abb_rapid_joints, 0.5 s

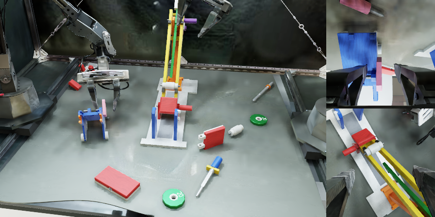R joints -30 2 -3 32 78 -99, 119 -51 279, -35 45 -82, 46 85 27, 66. L joints 29 6 43 -48 61 -46, -14 178 74, -67 -19 -72, 26 -97 1, 42. Camera -745 -87 587, 82 11 -56, 13 -99 0
T_ROB_R: MoveAbsJ [-30.0,2.3,-3.1,31.6,77.6,-98.9], vmax, fine, tool0;
T_ROB_R: g_MoveTo 66.2;
T_ROB_L: MoveAbsJ [28.6,6.0,43.2,-47.8,61.3,-45.8], vmax, fine, tool0;
T_ROB_L: g_MoveTo 41.9;

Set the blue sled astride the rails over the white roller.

T_ROB_R: g_MoveTo 66.8;
T_ROB_L: MoveAbsJ [28.6,6.0,43.8,-48.1,61.1,-45.7], vmax, fine, tool0;
T_ROB_L: g_MoveTo 0.0;
